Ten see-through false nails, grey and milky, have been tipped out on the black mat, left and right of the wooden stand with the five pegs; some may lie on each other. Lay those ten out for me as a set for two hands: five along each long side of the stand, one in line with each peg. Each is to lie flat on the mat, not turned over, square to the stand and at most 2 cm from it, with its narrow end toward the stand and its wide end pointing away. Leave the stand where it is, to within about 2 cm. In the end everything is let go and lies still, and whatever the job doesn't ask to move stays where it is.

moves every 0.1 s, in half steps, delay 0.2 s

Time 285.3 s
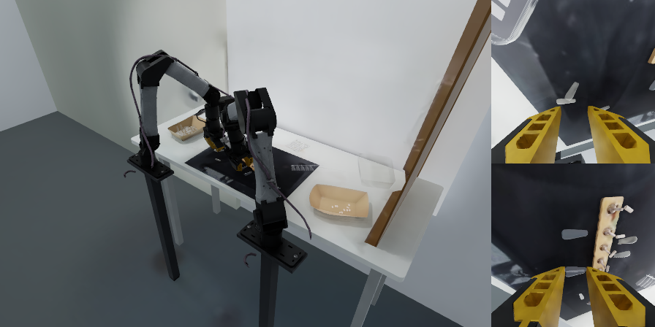C536 R498691507518598508584481551028 L467692540506599488558487420035

L495498518508494504500
L495498518506496504500
L495498518506496504500
L495498518508496504500
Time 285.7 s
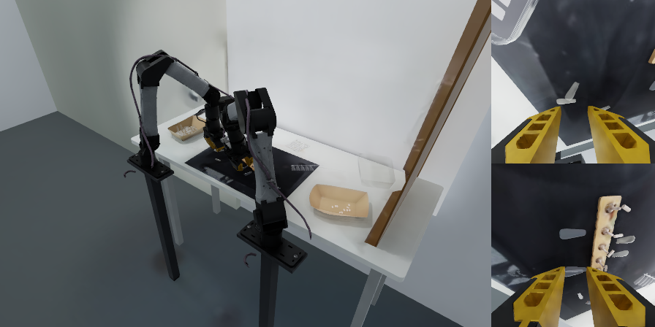C536 R499691507519598508583479551028 L467692540505599489558488420035

L495498518508496504500
L495498518506496504500
L495498518506496504500
L495498518506496502500
L495498518508496502500
L495498518506496504500
L495498518506496504500
L495498518506496502500
L495498518506496502500
L495498518506496504500
L495498518506496504500
L495498518508496502500
L495498518506496502500
R500502502 L495500520506498504500
R500504500 L497502522506500504500
R500508500 L497502522506500502500
R500512500 L497502522508498502500
R502512498 L499504520508498502500
R502512496 L497508520506498504500
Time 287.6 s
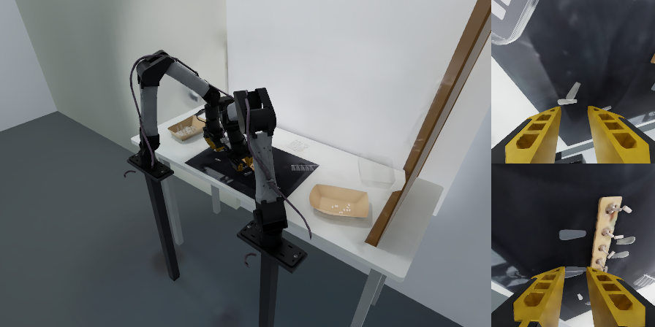C536 R499691507519598509583479551028 L467692541505599488558488420035

R504510494 L493514518506498504500
R502508494 L493518516506498506500
R504506494 L491516516506498506500
R504508494 L489514515504498506500
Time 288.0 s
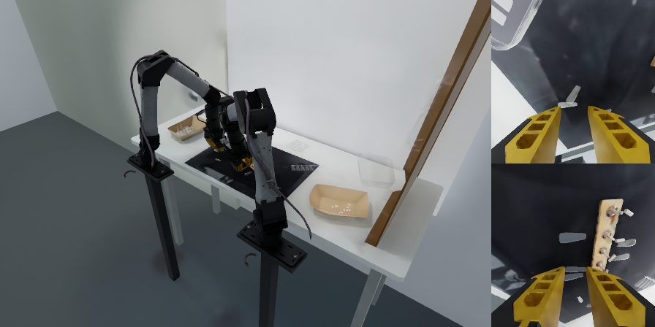C536 R499692508519598509583479551028 L468693541506599489558487419035

R502506494 L487514515504498506500
R504506494 L487512515504498506500
R504506494 L487512515504498508500
R504506494 L487512515504498508500
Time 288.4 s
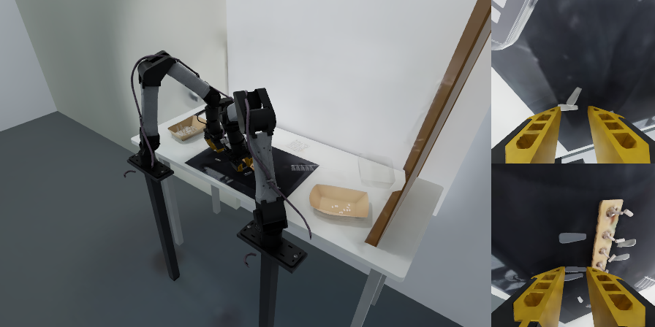C536 R499692508519598509583479551028 L468694541506599489558487419035

R502506494 L487512515504498506500
R504506494 L487512515504498506500
R502506496 L487512515504498508500
R502506496 L487512515504498508500
R502504496 L487512515504498506500
R502504496 L487512515504498506500
R502504496 L487512515504498508500
R502504496 L487512515504498508500
R502504496 L487512515504498506500
R502504496 L487512515504498508500
L487512515504498508500
L487512515504498508500
L487512515504498508500
L487512515504498506500
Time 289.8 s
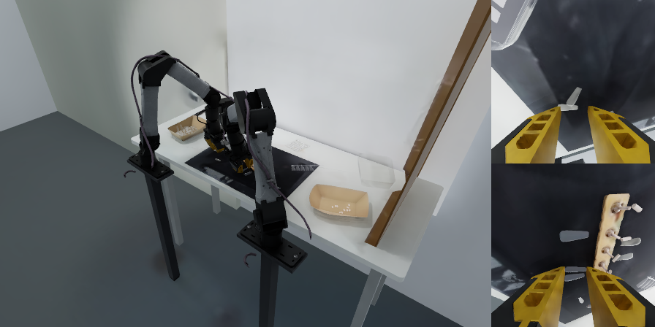C536 R499693507520598508583479552028 L468694541506599489558487419035

R500498502500502500514 L487512515504498506500
R500498502500502500506 L487512515504498506500
L487512513504498508500
L487512513504498508500
L487512513504498506500
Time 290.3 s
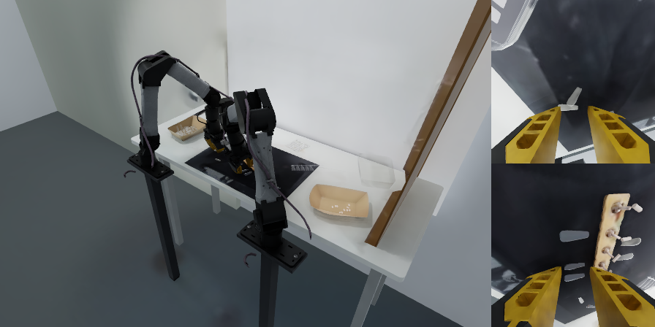C536 R499693507520598508583479552036 L468694541506599489558487419035

L487512513504498506500
L487512513504498508500
L487512513504498508500
R500496504 L487512513504498506500
R497474514506500502500 L497488518506498502500
R495454524510500503500 L505464522508496500500
R495436524512514507500 L507444522508496498500
R497426518513528511500 L513428523510498496500
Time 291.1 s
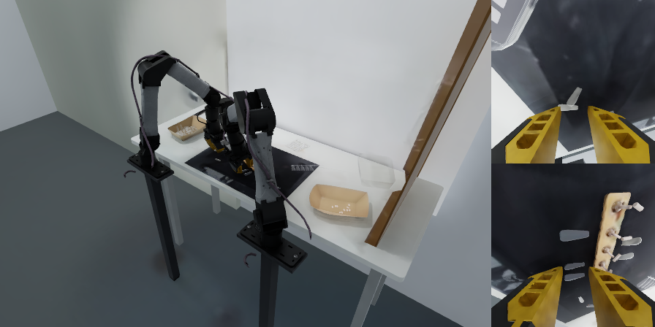C536 R499693507520598507583479552034 L467694541505599489558488419035

R504420504513540513500 L509434520512500497500
R508416496515546517500 L499448518514500501500
R513426487515550519500 L499472516516502503500
R519440485515552521500 L505486516520504503500
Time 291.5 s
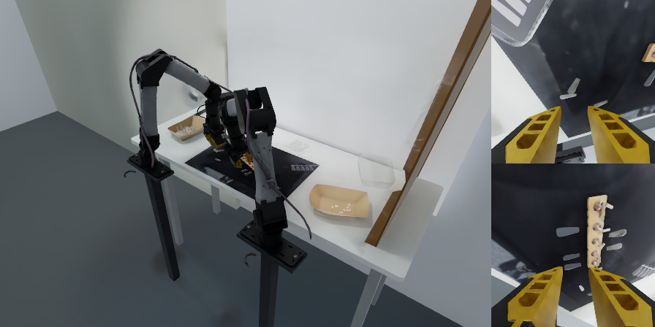C536 R499686507520598505588480542034 L466688541503599488558489420035

R521462475511552519500 L509506518520504501500
R524482461507552518500 L507524514520504503500
R528496451503550518500 L501530512514500503500
R527498449501550518500 L492528506510500507500
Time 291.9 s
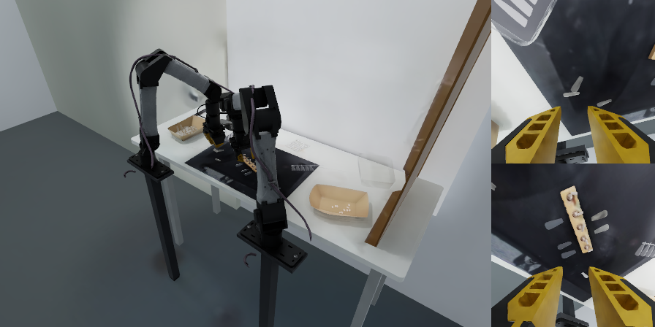C536 R503680504515599505597484518034 L466688542501600494556495418035

R528490457505552518500 L494514508508498504500
R524486461507552516500 L498504508508498502500
R524484465509552516500 L498500508506498502500
R522484465509550516500 L500498508506498502500
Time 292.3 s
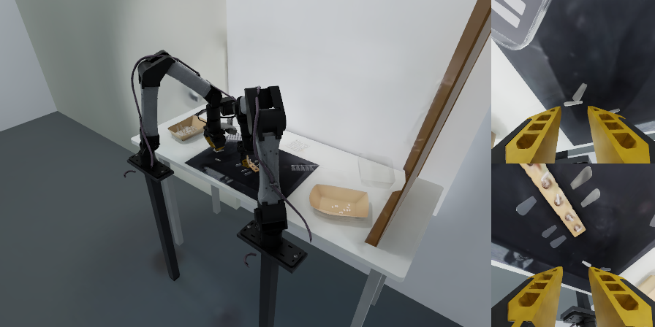C536 R508682496512599499599488494034 L466692543500600497556498417035

R522490467507550516500 L500498508506498502500
R520496469507550516500 L500498508506498502500
R517512473505550514500 L500498508506498502500
R511522475505546514500 L500498508506498502500
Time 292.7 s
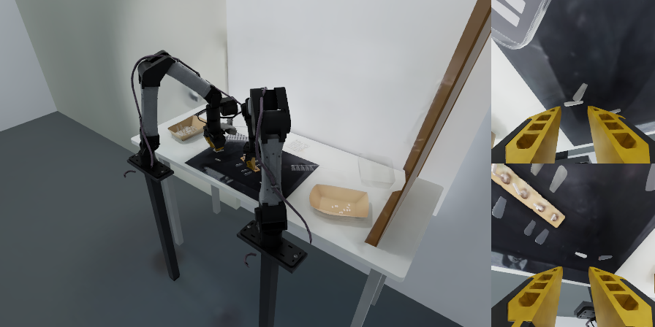C536 R513682490507600498595492469034 L466693543499600497556498417035

R505520480505538512500 L500498506
R501516486502532510500 L502498504
R498512494504528510500 L502498502
R498514496504524508500 L502498502
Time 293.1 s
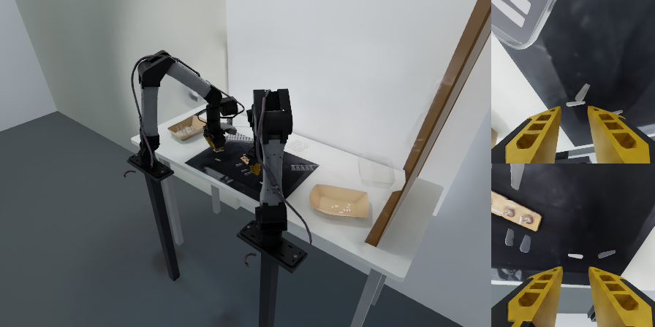C536 R515686486504600496586495450034 L466693543499600499556500417035

R498516492502522508500 L502498502
R498518492500520508500 L502498502
R500516492498516508500 L504498502
R500518490498512506500 L504498502
